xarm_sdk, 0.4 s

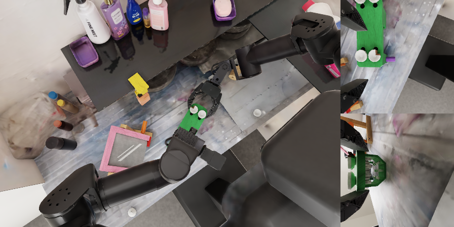R 284 -62 55, -35 74 -57, -91 -42 0, 84. L 193 86 135, 0 0 -100, -42 91 0, 103. Camera 188 155 950, 18 -12 -98, -56 -83 0
right.set_servo_cartesian([284.1, -61.8, 54.6, 179.9, 55.1, -65.2])
right.set_gripper_position(693)
left.set_servo_cartesian([193.5, 86.0, 134.8, 179.9, 0.2, -154.9])
left.set_gripper_position(847)

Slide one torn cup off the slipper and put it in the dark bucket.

right.set_servo_cartesian([284.0, -62.0, 54.6, 179.9, 55.1, -65.2])
right.set_gripper_position(359)
left.set_servo_cartesian([192.7, 87.8, 88.9, 179.9, 0.1, -155.1])
left.set_gripper_position(850)
